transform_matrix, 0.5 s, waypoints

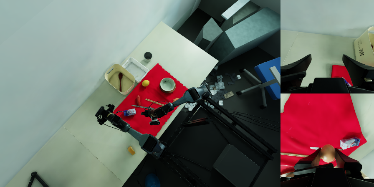R 240 138 105, 27 11 -96, 68 68 27, 41. L 505 363 202, 66 9 -75, 13 -99 0, 99. Camera 195 311 1376, 16 -20 -97, -77 -64 1
right matrix: -0.683 0.678 0.273 0.240 0.722 0.684 0.108 0.138 -0.113 0.271 -0.956 0.105; gripper: 0.041
left matrix: 0.740 0.127 0.661 0.505 0.091 -0.992 0.088 0.363 0.667 -0.005 -0.745 0.202; gripper: 0.099

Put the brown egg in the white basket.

right matrix: -0.568 0.797 0.204 0.390 0.807 0.492 0.327 0.000 0.160 0.351 -0.923 0.135; gripper: 0.000
left matrix: 0.740 0.126 0.661 0.505 0.091 -0.992 0.088 0.363 0.667 -0.005 -0.745 0.202; gripper: 0.100
